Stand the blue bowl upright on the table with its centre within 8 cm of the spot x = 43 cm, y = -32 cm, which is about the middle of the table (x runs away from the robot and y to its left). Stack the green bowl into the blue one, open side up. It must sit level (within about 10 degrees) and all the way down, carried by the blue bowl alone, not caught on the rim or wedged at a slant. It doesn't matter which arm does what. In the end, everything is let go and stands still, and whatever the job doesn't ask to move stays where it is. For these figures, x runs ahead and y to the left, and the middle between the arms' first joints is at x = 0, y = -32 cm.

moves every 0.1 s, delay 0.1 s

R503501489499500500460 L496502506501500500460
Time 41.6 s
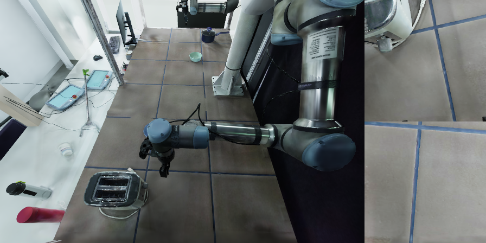C555 R507682725510600501496500600088 L477674307503600497518502598087

R506502478499500500460 L492505512501499500460
R512505453497499501460 L482511525503499500460
R517507432496499501490 L473515537504498500490
R521509412494498502462 L464521550507497500462
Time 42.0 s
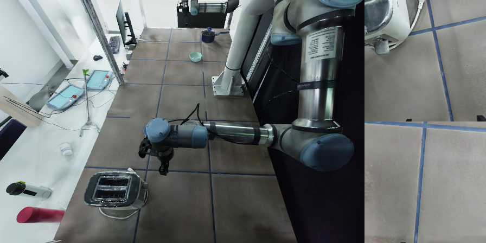C555 R508683718509600499495501600063 L475676310503600499518501598062

R525510400492498502476 L457524560509496500477
R527511392490497503490 L453527566511495500491
R529511388489497503492 L450528570512494500492
R529512386488497503500 L449529572513494500500
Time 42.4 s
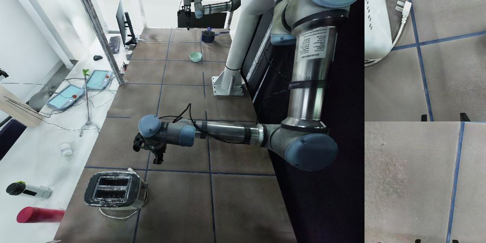C555 R514686694507600493493507600039 L465681324503600506514493599039

R530512385488497503500 L449529573513494500500
R530514385488497503500 L450529572513494500500
R531515385489497503500 L450529572512494500500
R530516390490498503500 L455526565510495500500
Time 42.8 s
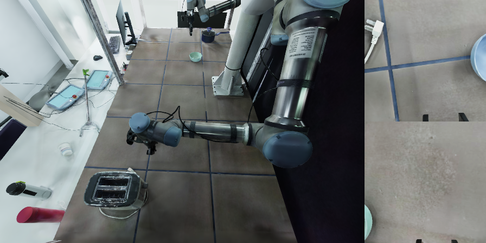C555 R520689667505599484491516598039 L452688342502599517509483598039

R529517394491498502500 L459523559508496500500
R525516410493499501500 L468518547505498500500
R521514425495499501500 L475514537504499500500
R515511446497500501500 L482509526
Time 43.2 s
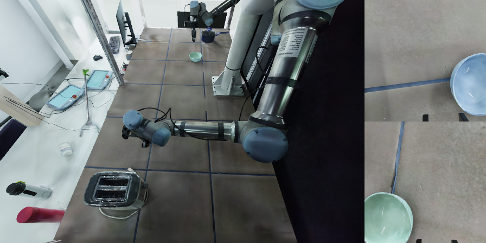C555 R526693643503597478489522597039 L443694355501597523506477597039

R510508462 L488506518
R506504476 L492504512
R503502486 L496502507
R501501492 L498501505
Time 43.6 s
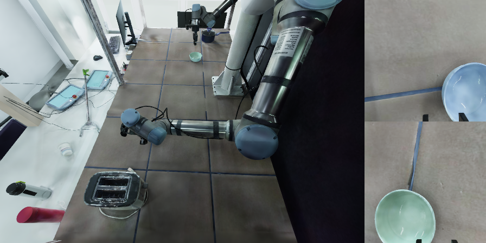C555 R529695635503597477489524597039 L440695359501597524506476597039

R501500495 L499501503
R500500497 L499500502
R500500498
hold
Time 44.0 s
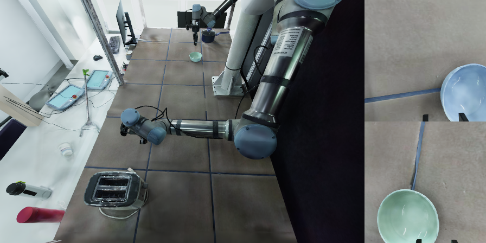C555 R529695634503597476489524597039 L440695359501597525506475597039

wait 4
R500510501 L499509507
R500520502 L498517515
R500539500 L497535525
R501554498 L496550533
R501555496 L497553530
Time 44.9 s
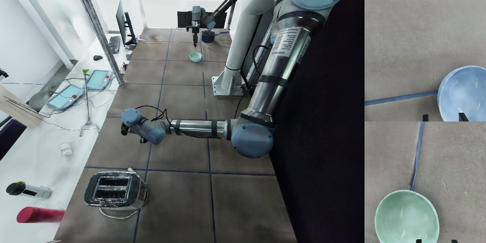C555 R529701633502597476489524596039 L440701363501597525506475597039

R502551494 L498551525
R502538495 L499539517
R501527496 L500529510
R501517497 L500518506
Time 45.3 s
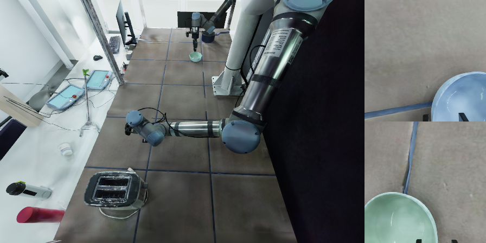C555 R529712632502597476489524596039 L439712369501597525506475597039

R500510499 L500510503
R500505500 L500505501
R500503500 L500502500
hold
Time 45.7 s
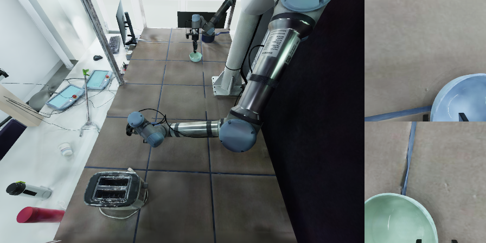C555 R529714631502597476489524596039 L439714370501597525506475597039

hold
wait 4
R500500501500500500460 L500501500499500500461
R500500500500500500460 L500501500500500500461
R500501500500500500460 L500502500500500500461
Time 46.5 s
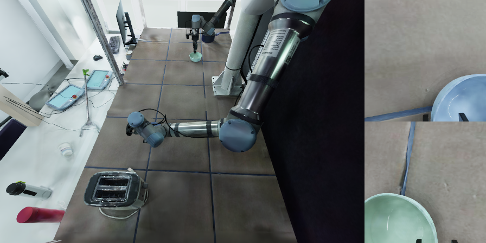C555 R529715631502597476489524596039 L439715370501597524506476597039

hold
R500501500500500500471 L500502500500500500471
R500502500500500500485 L500501500500500500486
R500501500
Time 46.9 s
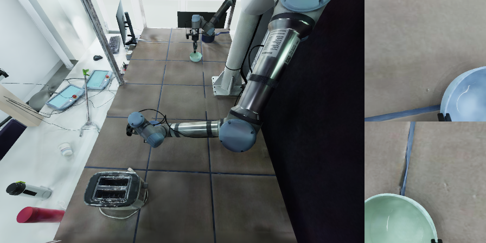C555 R529715632502597476489524596002 L439715370501597524506476597003

hold
R500490499 L500490502
R500479498 L501480503
R495465488 L505470514
R491454478 L509462523
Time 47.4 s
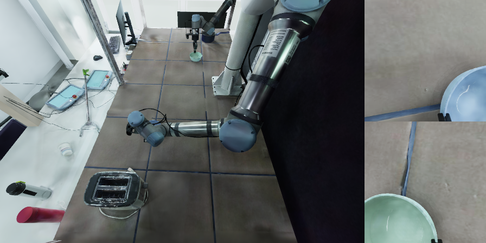C555 R529712631503597476489524596002 L439712371501597524506476597002

R488458472 L511466529
R487464469 L512472531
R489475473 L510480525
R492484480 L509488519
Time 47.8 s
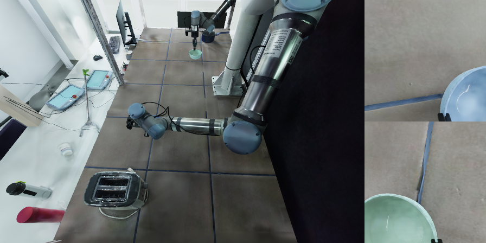C555 R526703624503597476489524596002 L442705378501597524506476597002

R495490487 L506493512
R497494493 L504497507
R498496496 L502498503
R498498498
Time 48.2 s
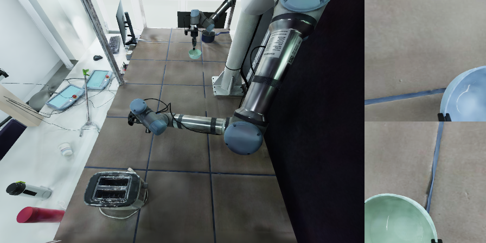C555 R525701621503597476489524596002 L443703380501597524506476597002

R499498499
hold
hold
hold
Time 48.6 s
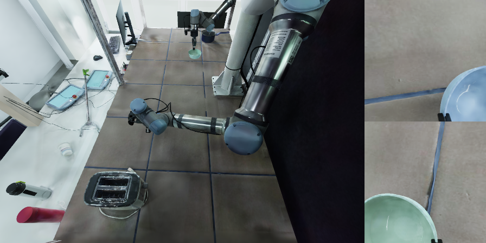C555 R525701621503597476489524596002 L443703381501597524506476597002

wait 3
R498499495 L504500510
R496498489 L507500520
R490494475 L516500542
R485492463 L523500561
R480490448 L530500579
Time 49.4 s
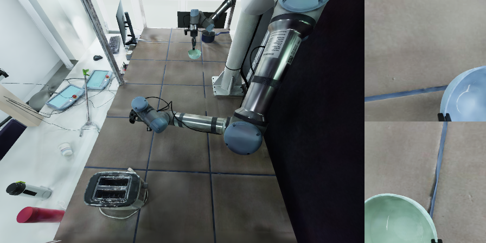C555 R523700618502597476489524596002 L446703387501597524506476597002

R476490438 L535500591
R473491430 L538500598
R472492425 L540500602
R472494425 L540499605
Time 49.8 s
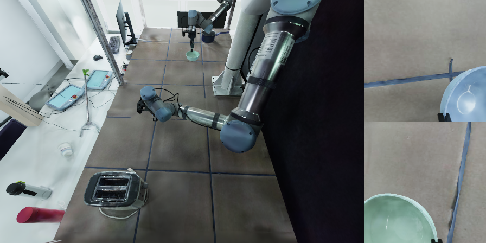C555 R517697603502597476489524596002 L454703408501597524506476597002

R472496426 L540499606
R475498435 L540498606
R478499442 L541498606
R483500455 L541498606
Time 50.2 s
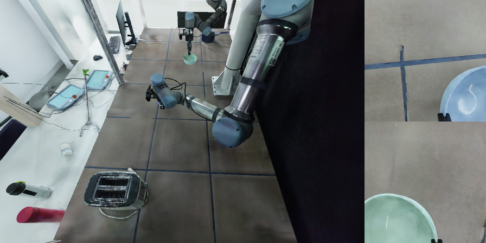C555 R510696586502597476489524596002 L464703433501597524506476597002

R488501465 L541499606
R492501475 L541499606
R495501483 L541499607
R497501489 L541500607
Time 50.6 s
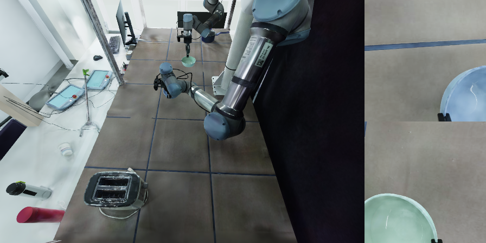C555 R507696578502597476489524596002 L473703458501597524506476597002

R498501494 L541501607
R499502497 L540507603
R500502498 L538513599
R501502499 L531523581
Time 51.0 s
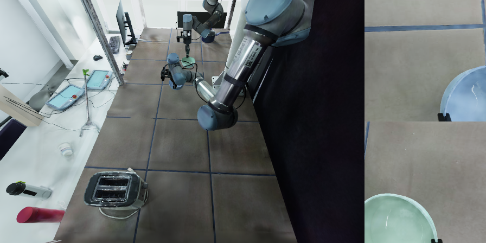C555 R507696577502597476489524596002 L483704483501597524506476597002

L525529564
L517529542
L510527527
L506521515
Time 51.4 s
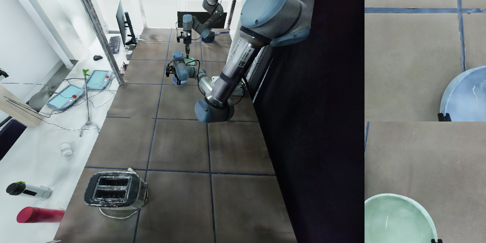C555 R507696576502597476489524596002 L489710497501597524506476597002

L503516508
L502510505
L501506503
L500503503
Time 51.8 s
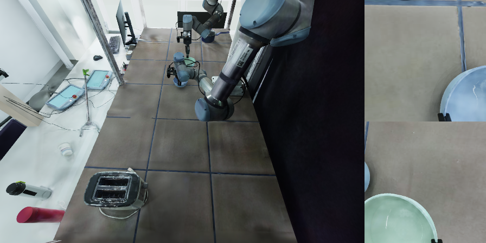C555 R507696576503597476489524596002 L489714499501597524506476597002

L500501502
L500500502
hold
hold
